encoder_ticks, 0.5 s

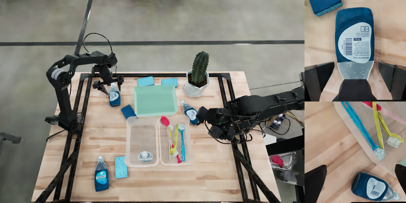R joints 11 62 54 -63 -1 -46, -44 -234 170, -7 34 -94, 54 80 25, 79. L joints 62 117 74 -62 18 -36, 239 263 25, -36 -19 -92, -19 97 -13, 79. Camera -255 13 928, 42 1 -91, 0 -100 -1
2176,2751,2664,1335,2042,1519,79,2752,3383,2888,1344,2252,1637,79

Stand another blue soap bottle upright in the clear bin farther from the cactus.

2176,2751,2664,1335,2042,1519,79,2752,3391,2883,1351,2255,1636,45
